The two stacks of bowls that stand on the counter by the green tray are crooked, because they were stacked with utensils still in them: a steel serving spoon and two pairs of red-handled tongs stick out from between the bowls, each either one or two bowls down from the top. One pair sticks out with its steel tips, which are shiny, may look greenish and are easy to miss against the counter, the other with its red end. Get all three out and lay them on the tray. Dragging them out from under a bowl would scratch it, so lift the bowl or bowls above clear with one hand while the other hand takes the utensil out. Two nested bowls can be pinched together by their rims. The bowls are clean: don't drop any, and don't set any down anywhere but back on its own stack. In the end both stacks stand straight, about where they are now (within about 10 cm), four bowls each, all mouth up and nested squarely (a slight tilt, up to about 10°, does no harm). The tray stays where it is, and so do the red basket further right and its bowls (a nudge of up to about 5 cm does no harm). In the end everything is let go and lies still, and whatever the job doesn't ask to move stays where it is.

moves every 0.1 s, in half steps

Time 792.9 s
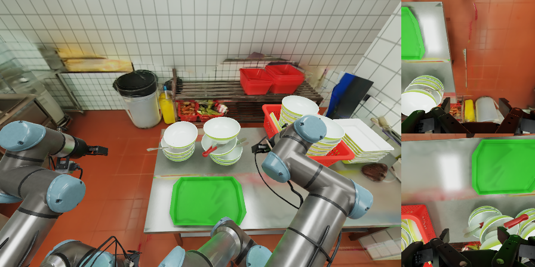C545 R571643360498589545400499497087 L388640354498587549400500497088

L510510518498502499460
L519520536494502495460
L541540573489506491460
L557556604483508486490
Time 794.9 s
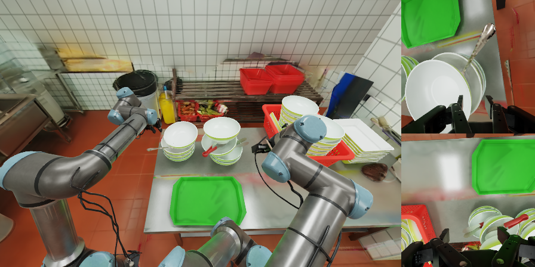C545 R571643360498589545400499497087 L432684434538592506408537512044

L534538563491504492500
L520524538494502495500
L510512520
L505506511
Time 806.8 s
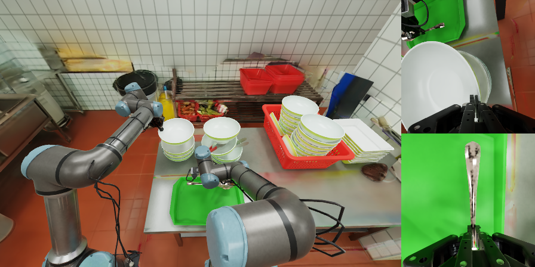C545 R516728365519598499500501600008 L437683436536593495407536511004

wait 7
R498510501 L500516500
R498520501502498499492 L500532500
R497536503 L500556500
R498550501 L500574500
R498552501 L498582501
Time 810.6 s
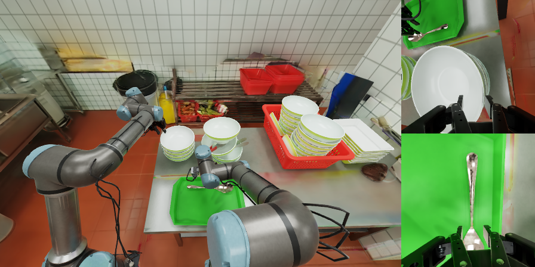C545 R517724365518598501497500600049 L437688436537593495407537507044

R585332455496480507524 L661410466489468499500
R607336445496476507508 L689422461489464499500
R623340436495472510500 L702428457487462500500
R632342431495470510500 L709430458489462499500
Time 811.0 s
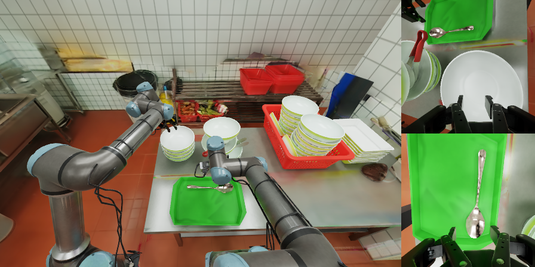C545 R529703359515599501488501599065 L458679432537593496408537492044

R630350431495470510500 L713432456487460500500
R624356433497470509500 L714432456487460500500
R600384445496476507500 L705436459489462499500
R581408457497480505500 L697438459489464499500
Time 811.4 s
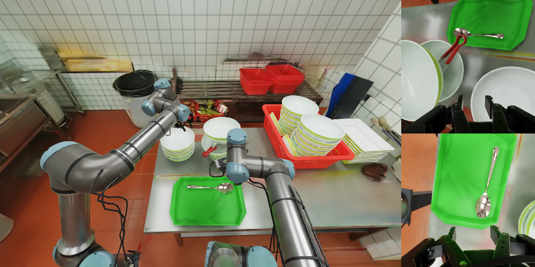C545 R544686352511599500476502597065 L484670427538592498410536475044

R551440470499488504500 L659452466491470498500
R530466482499492502500 L628464474491476498500
R516482491 L585478483496484499500
R507492496 L551488489496492499500
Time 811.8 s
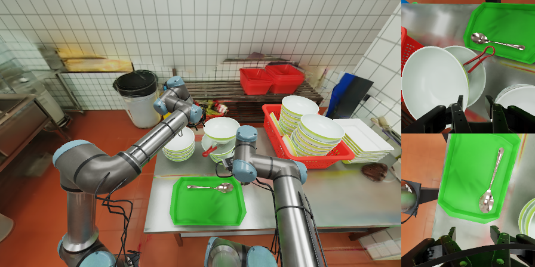C545 R549681349510599500472502596065 L500665424539592499414536464044

R503496497 L527496494
L513498496
L508500498
L504502499
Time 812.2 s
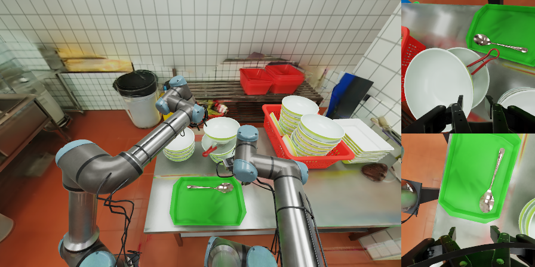C545 R549680349510600500471503596065 L502665423539592499414535463044

hold
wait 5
L508518500
L516538497
L524558497
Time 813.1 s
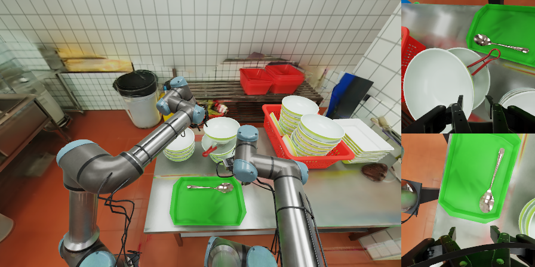C545 R549680349510600500472503596065 L503667423539592498414536463044

L530572497
L529570498
L527566498
L518548499
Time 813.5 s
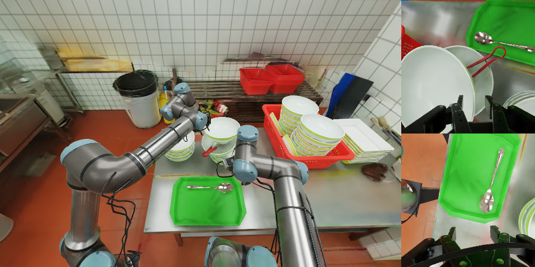C545 R549680349510600500472502596065 L507674423539592498414536463044

L512532498
L506518500500498500460
L502510499500498500460
L500504500500500500460
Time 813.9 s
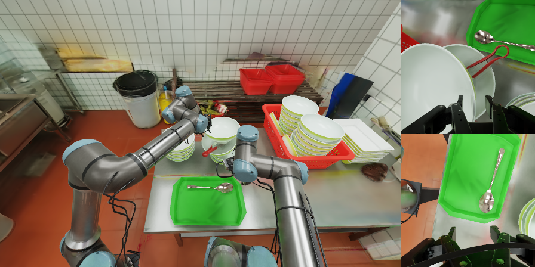C545 R549680349510600500472503596065 L508678423539592498414536463040

hold
L498496501500500500464
L498496501500500500479
L498496501500500500493
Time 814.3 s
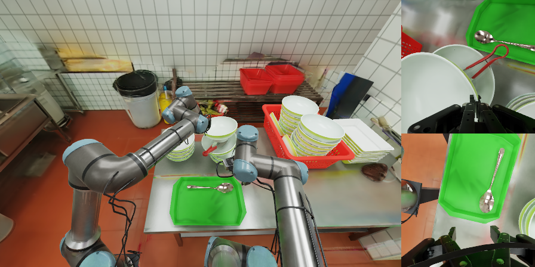C545 R549680349510600500472503596065 L508678423539592498414536463004

L498496501500500500495
L498496501
L498496501
hold
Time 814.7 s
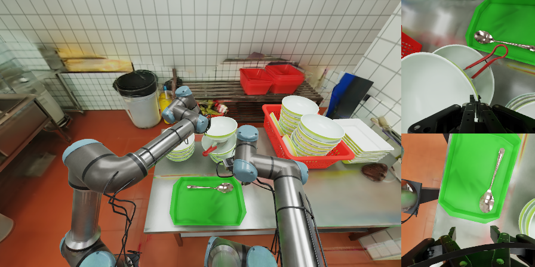C545 R549680349510600500472503596065 L508678423539592498414535463004

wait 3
R491500519499496502500 L502478501506500498496
R482500537499490502500 L502458501508498498496
R462500576498478507500 L501424504515496495496
R448498610497468509500 L500398506519496494496
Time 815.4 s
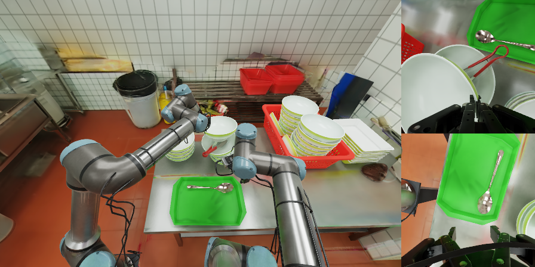C545 R547681353509600500468503595065 L507673423540592501415537463004

R431498644495458512500 L473402535523496493496
R419500667494452514500 L444418563525494492496
R411500684493448517500 L415448591523496493496
R407500691491446517500 L392474612521496494496
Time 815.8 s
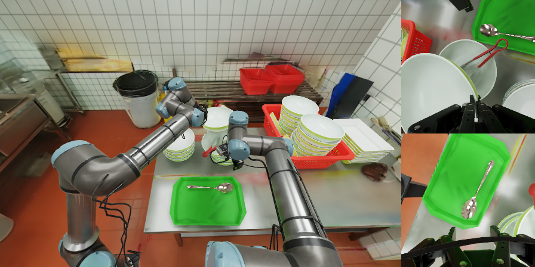C545 R539680371503600498450503587065 L502663430542590511417543465004

R404502694491444517500 L389490615517496495496
R404502694491444517500 L390504613515496495496
R410502680493446517500 L409510594511498497496
R417502667492450515500 L427510576510498497496
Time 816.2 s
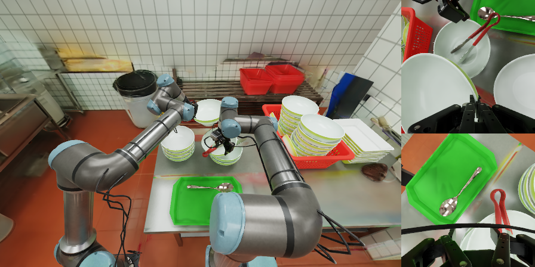C545 R528680394497600494432502573065 L489662443544588518418547467004

R432502634495460512500 L452508550
R448502604497470509500 L472508532
R464502567498482507500 L486506517
R479500540499490504500 L494506508
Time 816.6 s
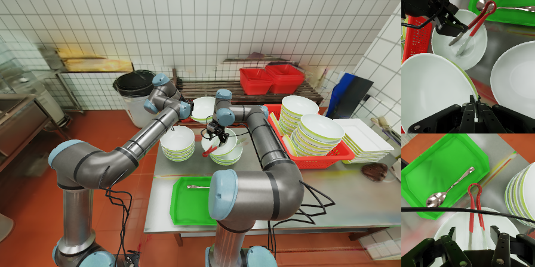C545 R521681408494599491422501563065 L484662447544587520419549468004

R487500521499494502500 L497506505
R493498511 L499506502
R495498506 L501504502
R497498503
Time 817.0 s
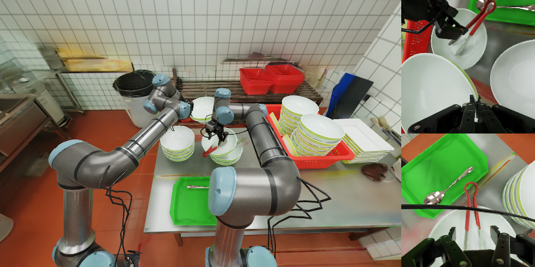C545 R520681409493599491421500561065 L484663448544587520419549468004

hold
hold
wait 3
R498524499
R494548495
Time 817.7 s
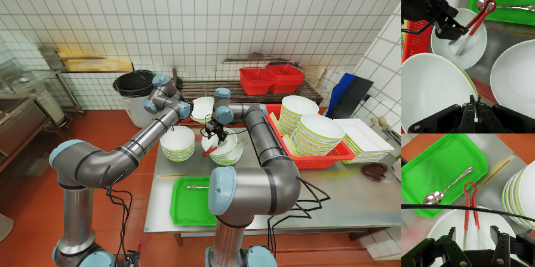C545 R520681410493599491421500561065 L484663448544587520419549468004

R494572494
R491588492
R493586492
R493580492
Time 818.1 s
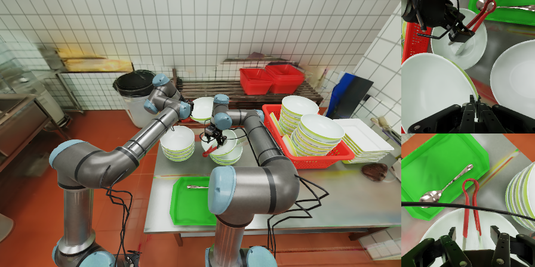C545 R519690409493599491421500561065 L484663448544587520419549468004

R496558493501500502460
R496536495501500502460
R499520496500500500460
R499508498
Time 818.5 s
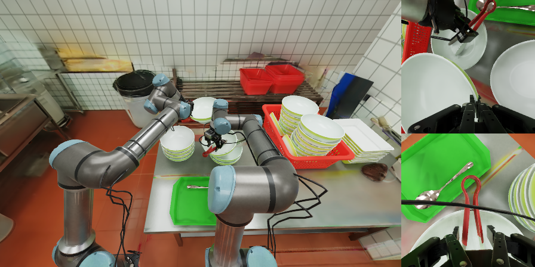C545 R518695408493599491421500561046 L484663448544587520419549468004

R502502499500500500460
R502500499500500500461
R502500499500500500473
R502500499500500500473
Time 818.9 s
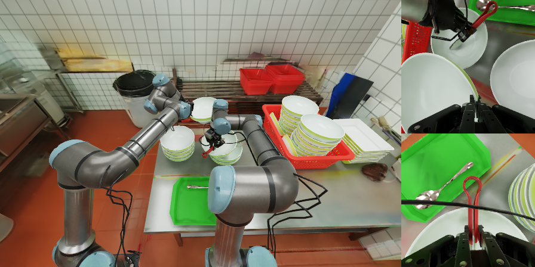C545 R518695408493599491421500561016 L484663448544587520419549468004

R502500499500500500481
R502500499500502500485
R502500499500502500485
R500474500500502500485
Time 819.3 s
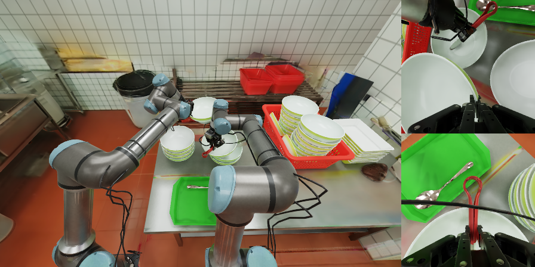C545 R518695408493599491421500561015 L484663448544587520419549468004

R500446500
R499402498
R499366496
R500362460503516495490
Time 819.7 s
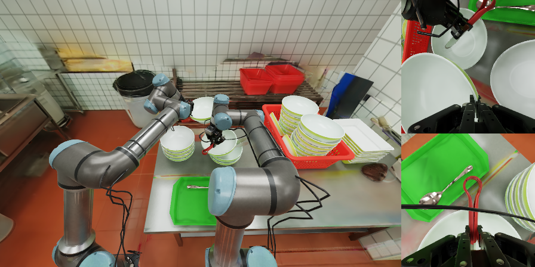C545 R518686408493599491421500562015 L484663448544587520419549468004

R500366425505532490490
R502406374508552485490
R503446336511568480490
R503504315510576478490
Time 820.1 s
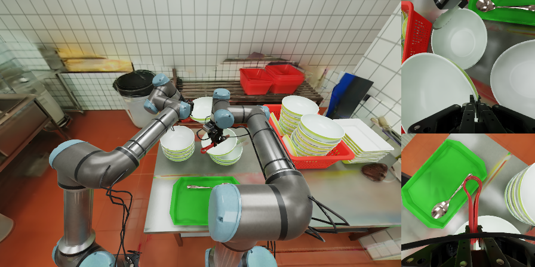C545 R519674395497600494434502575015 L484663448544587520419549468004

R505550308512580478490
R504596319512576478490
R503628332511570480490
R503656353509562483490
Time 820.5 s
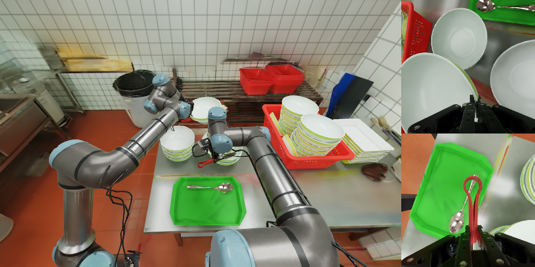C545 R519683373505600498462503592015 L484663448544587520419549468004

R502676370508554485490
R503688384508548485490
R503696393507544488490
R502690403507540488490
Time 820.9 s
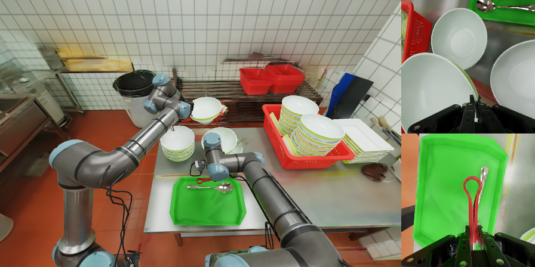C545 R519705359511599500482502598015 L484663448544587520419549468004

R502682410507536489490
R501650427505530490490
R501620441504522493490
R501578462503514495490
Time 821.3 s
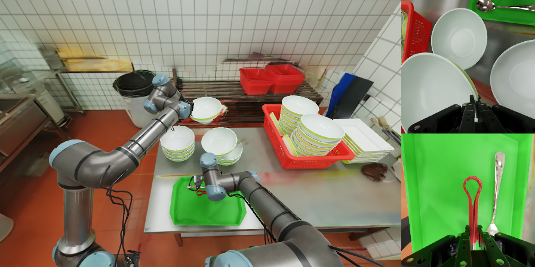C545 R519724350515599500496501600015 L484663448544587520419549468004

R501546477501508498490
R500524487
R500512494
R499506498
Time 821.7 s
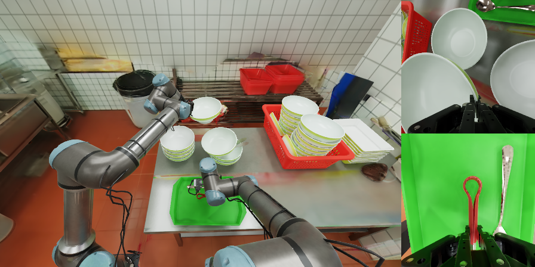C545 R520729347516599500498500600015 L484663448544587520419549468004

hold
hold
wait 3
L509500483
L519500467499500498496
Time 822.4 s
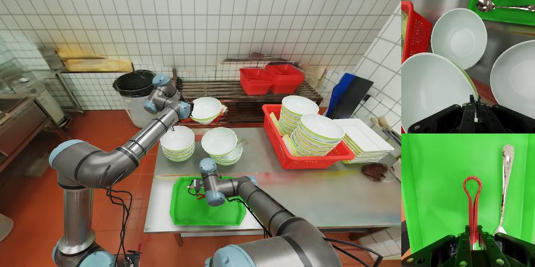C545 R519729347516599500498500600015 L484663447544587520419549468004

L540500438501500496496
L553498413502500493496
L567502392504500493496
L575504377504498493496
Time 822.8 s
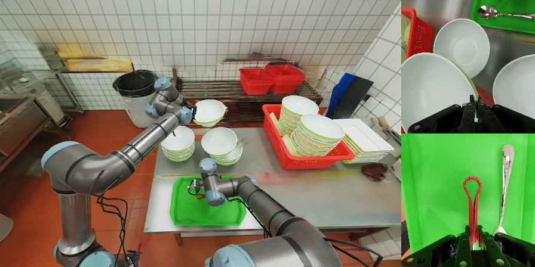C545 R519729347516599500498500600015 L490663438546586520420551468004

L579514369504498493496
L581524367504498493496
L576538372505500494496
L574550377503500495496
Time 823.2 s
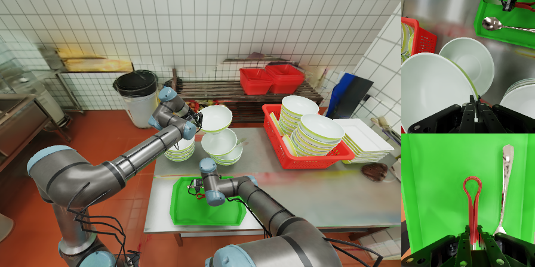C545 R519729347516599500498500600015 L500666423549584522421553469004

L562556395
L554558410
L537544436
L523530460
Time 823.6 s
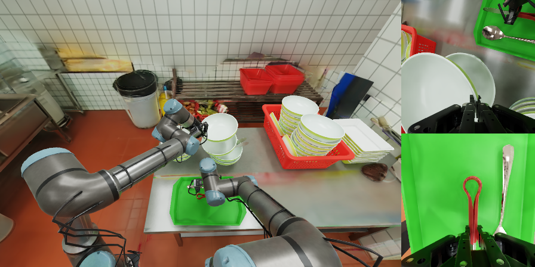C545 R519729347516599500498500600015 L507672411550584522422554469004

L512516478
L505508490
L503504497
hold
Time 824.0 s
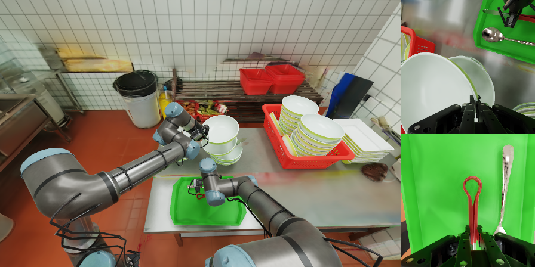C545 R519729347516599500498500600015 L508674409550584522422555469004

hold
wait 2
R500508500 L496498507502506499496
R500516500 L491500513504514501496
R499528498 L486506523506526500496
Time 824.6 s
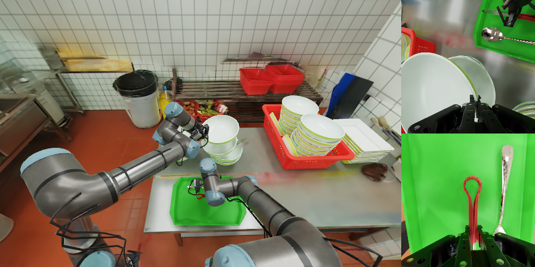C545 R519729348516599501498500600015 L508674410550584522421555471004

R501540498 L483514528508534500496
R501544498 L485542526506530500496
R501546498 L487566519506522500496
R499542498 L491584511504514499496
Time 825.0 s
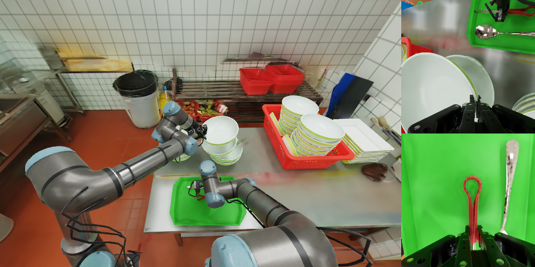C545 R520734348516599501498500600015 L506678413553583519419556483004

R499538498 L494598506502508499496
R499532498 L497590503
R499528498 L501578502
R499522498 L502556499
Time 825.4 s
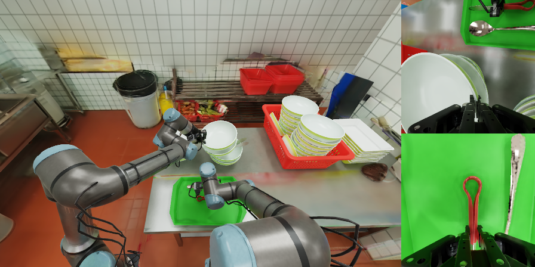C545 R520738348516599501498500600015 L506688413553583518418556485004

R499516498 L502536499
R499510498499502498540 L502522499498500501540
R499506498499502498540 L500512500498500501540
R501502496499500498540 L500506500498500501540
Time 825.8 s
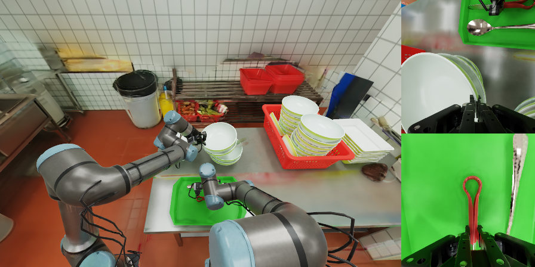C545 R519739348516599500499500600019 L506691414553583518418556485007

R501500498500500500540 L499504498500500500540
R501500498500500500532 L500502500500500500540
R501500498498500501517 L500502500500500500531
R500498500 L500502500500500500516
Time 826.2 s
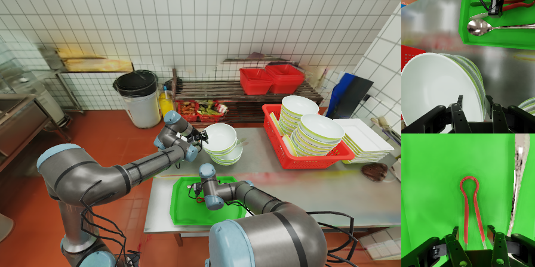C545 R520739347516599500499500600055 L506691414553583518418556485045

L499502498500500500512
L499502498500500500510
hold
hold
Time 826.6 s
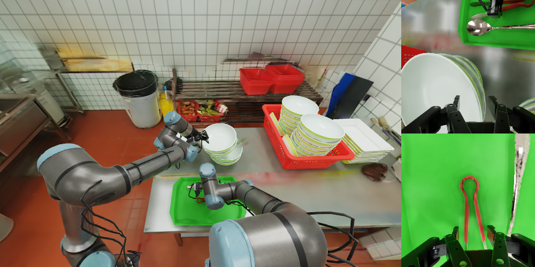C545 R520739347516599499499501600055 L506691413553583518418556485056

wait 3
R500476500 L502506499498500494500
R500450500 L504516499497498490500
R503408497502500499510 L506530498495498483500
R505374496502500499510 L508544498491498478500
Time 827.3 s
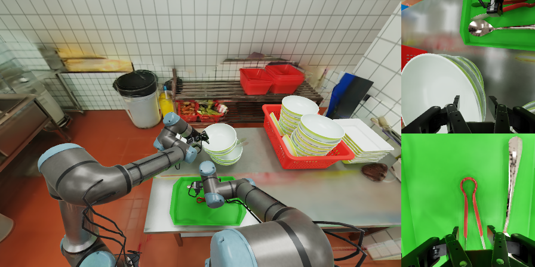C545 R519734347516599500499500600055 L506693413556581517421559484056

R514346492502498499510 L507544496491498478500
R524328489499496498510 L505540496492498480500
R536314481499494498500 L503530497493498485500
R547306475499494498500 L502520499497498490500
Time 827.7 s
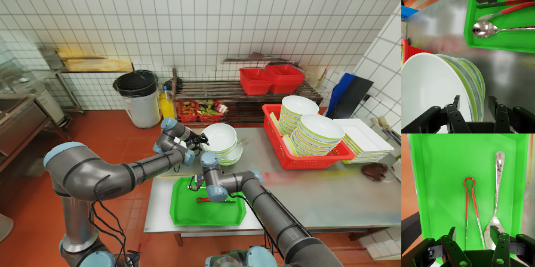C545 R522714347516599500497500600065 L507697413563576515426565482056

R554308471499492498500 L500512500498498494460
R557314468501492498500 L500508500499500498460
R550346472501494498500 L498504501500500500460
R541376477
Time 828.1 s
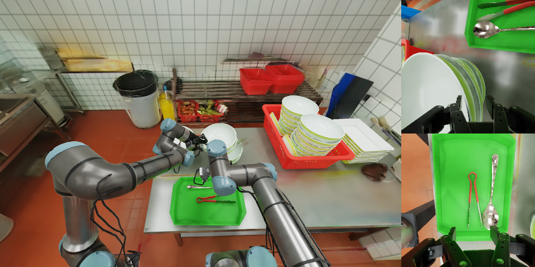C545 R528692343517599501494500600065 L507698412564575515427566481041

R526418484 L498502501500500500460
R516452491 L498502501500500500466
R509474495 L498502501500500500481
R505488496 L500500500500500500484
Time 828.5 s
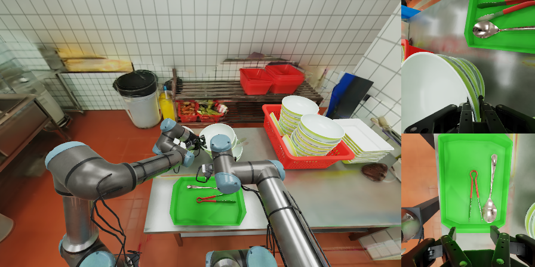C545 R530684342517598501494500600065 L507698413564575515427566481012

R504494499 L500500500500500500486
R502498499 L500496500500500500490
L500496500500500500490
L500496500500500500490
L502496499
L502496501
L502496501
L501496502
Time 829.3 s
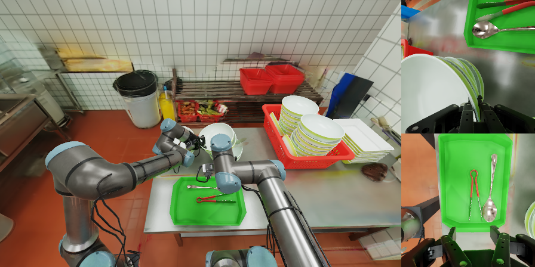C545 R531684342518598501494500600065 L507699412564576515427566481010

hold
hold
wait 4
R505506524498498501500 L500482500501500502490
R508510548498496501500 L499462498500500506490
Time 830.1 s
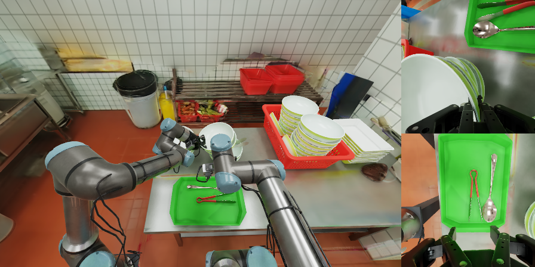C545 R531684343518598501494500600065 L507698413564575515427566481010

R518518595500494500500 L498430501499500511490
R527524636500492500500 L496404501498500515490
R532530668500492500500 L487392527499500519490
R537534690500490500500 L476390551500500521490
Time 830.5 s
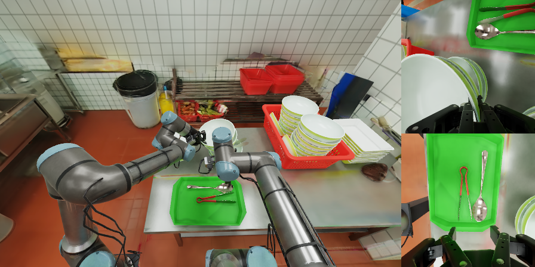C545 R533687357517598501491500600065 L506688414560579515423561481010

R540538701501490498500 L464416588499500519490
R542540707501490498500 L452442619501500516490
R543542711501490498500 L444470640500500515490
R543542711501490498500 L442492653500500513490
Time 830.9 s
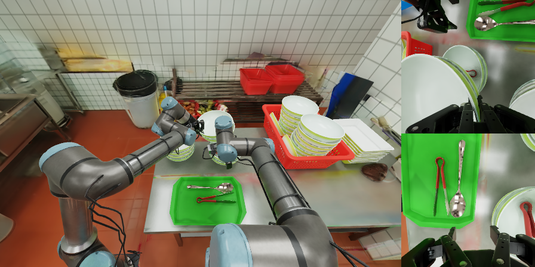C545 R538692381518598502486500599065 L502679427554583515419556481010

R544542713499490498500 L440500660500500513490
R544542713499490498500 L439506663500500513490
R541540705499492498500 L442508653499500511490
R541538697499492498500 L445508644499500511490
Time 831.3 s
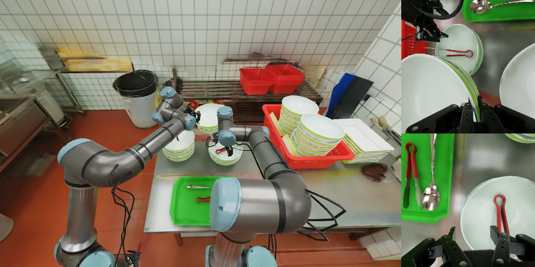C545 R543697406519598503482501598065 L495678446550585515417552481010

R534532661501494498500 L456510616498500509490
R527524630502494499500 L463508593498500507490
R520516586 L475508562
R512508553 L484508536
